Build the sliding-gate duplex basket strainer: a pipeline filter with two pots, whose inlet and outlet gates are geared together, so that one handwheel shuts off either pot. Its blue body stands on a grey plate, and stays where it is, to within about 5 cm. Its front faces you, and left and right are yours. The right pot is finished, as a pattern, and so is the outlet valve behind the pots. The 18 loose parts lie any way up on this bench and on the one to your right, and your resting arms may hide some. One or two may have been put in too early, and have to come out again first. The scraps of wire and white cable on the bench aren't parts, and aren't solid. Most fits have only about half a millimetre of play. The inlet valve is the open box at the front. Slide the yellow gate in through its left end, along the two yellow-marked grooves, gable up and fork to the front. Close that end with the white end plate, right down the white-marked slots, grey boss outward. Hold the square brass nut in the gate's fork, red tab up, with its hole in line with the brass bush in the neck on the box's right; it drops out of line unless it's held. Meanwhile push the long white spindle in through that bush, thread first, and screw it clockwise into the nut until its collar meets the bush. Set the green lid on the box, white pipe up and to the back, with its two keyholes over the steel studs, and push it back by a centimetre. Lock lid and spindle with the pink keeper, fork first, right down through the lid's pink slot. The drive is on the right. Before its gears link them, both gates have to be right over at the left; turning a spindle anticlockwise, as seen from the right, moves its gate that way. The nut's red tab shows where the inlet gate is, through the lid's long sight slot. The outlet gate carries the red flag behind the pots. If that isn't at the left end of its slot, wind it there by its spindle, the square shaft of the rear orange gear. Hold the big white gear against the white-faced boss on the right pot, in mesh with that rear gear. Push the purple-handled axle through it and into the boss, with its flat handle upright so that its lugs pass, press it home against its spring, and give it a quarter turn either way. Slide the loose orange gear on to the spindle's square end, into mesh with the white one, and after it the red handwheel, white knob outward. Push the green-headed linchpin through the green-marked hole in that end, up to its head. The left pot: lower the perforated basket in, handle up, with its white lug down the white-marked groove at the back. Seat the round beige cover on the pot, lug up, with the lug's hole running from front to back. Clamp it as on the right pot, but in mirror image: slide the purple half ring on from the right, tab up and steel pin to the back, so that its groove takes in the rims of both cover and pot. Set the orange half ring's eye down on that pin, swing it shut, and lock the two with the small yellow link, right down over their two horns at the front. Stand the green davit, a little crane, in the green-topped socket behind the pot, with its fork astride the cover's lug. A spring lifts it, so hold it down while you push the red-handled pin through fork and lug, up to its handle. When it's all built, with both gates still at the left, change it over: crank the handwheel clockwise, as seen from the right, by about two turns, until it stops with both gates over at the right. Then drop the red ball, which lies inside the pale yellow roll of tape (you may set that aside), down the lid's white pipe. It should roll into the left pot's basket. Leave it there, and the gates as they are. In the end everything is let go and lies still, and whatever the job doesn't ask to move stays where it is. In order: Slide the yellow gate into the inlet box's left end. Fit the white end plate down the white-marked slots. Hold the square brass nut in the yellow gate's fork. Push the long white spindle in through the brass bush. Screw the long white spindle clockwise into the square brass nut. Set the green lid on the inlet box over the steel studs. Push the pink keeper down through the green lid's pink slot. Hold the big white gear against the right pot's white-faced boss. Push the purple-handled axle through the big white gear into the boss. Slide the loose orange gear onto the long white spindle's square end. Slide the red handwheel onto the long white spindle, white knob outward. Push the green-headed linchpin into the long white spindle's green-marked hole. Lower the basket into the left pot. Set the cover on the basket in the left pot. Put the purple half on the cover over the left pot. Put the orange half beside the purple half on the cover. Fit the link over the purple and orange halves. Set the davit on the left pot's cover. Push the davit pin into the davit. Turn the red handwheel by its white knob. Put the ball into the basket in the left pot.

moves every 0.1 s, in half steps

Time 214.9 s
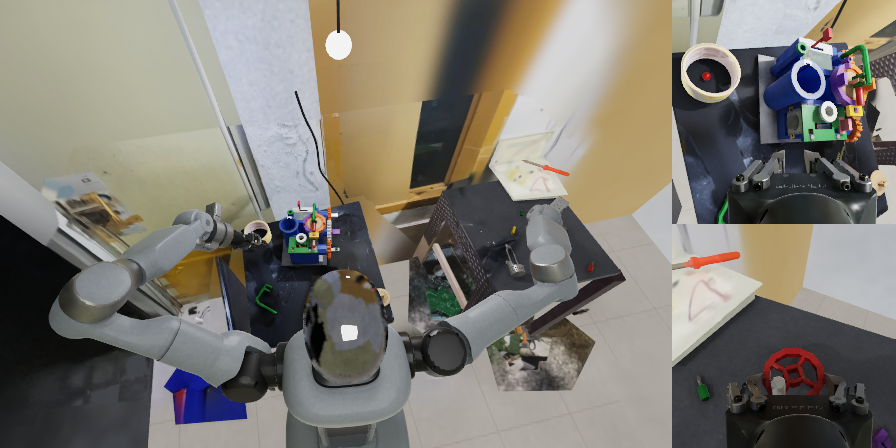C557 R708801442558572537560492420073e629703342 L433763400548584527587451497024e382648307

R497478506
R496502498
hold
hold
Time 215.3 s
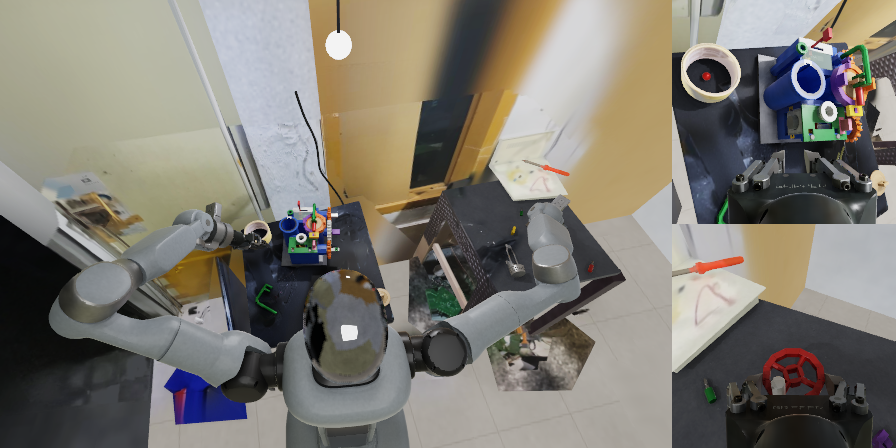C557 R707799443557573538560494420073e629702341 L433763400548584527587451497024e382648307

R504498498
R504498498
R487496493500490498490
R471494489500480496490
R447498480502472498490
